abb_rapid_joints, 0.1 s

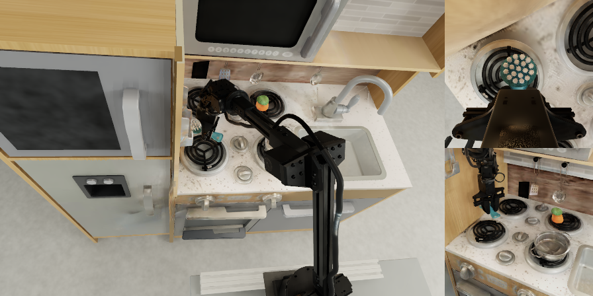R joints 21 39 -13 1 61 -43, 388 149 156, 1 1 -100, 90 -44 1, 19. Camera 3 250 767, 47 -18 -86, -9 -98 16
MoveAbsJ [20.6,39.3,-13.0,0.7,61.2,-43.4], vmax, fine, tool0;
g_MoveTo 18.8;

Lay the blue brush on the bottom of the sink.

MoveAbsJ [20.3,39.1,-12.8,0.7,61.2,-43.3], vmax, fine, tool0;
g_MoveTo 0.0;
